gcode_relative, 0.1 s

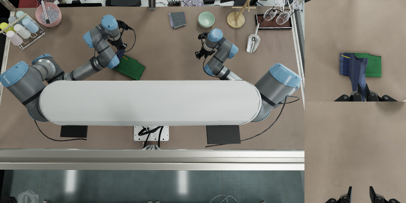R 456 -372 178, 0 0 -100, 20 -98 0, 42. L 461 209 315, 3 1 -100, -44 -90 -2, 12. Camera -143 -22 1530, 20 1 -98, 0 -100 -1

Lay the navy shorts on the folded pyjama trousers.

T1 G91 G1 X0.0 Y0.0 Z0.0 A0.0 B0.0 C0.0 S42.2
T2 G91 G1 X-9.7 Y-19.6 Z-12.5 A0.0 B0.0 C0.0 S0.4
